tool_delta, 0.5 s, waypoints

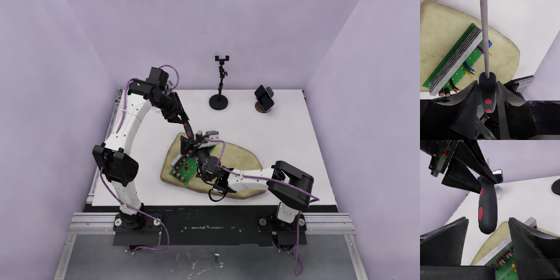R -77 731 447, -34 -12 93, 85 39 36, 61. L -108 712 525, 43 85 30, 83 -51 24, 24. Camera 970, 0 86 51, 100 0 0

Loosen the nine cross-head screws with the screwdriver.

R499500500500500500499 L501501497500501500476
